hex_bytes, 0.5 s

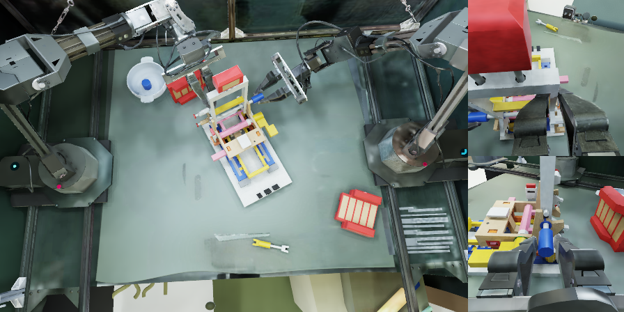R 63 753 368, -83 35 -43, -47 -2 88, 18. L -61 657 305, 39 53 -75, -89 0 -46, 8. Camera 861, -1 97 26, 100 1 0

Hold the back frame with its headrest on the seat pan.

8147FE83C800800800FFF8037FC800800800800FFF
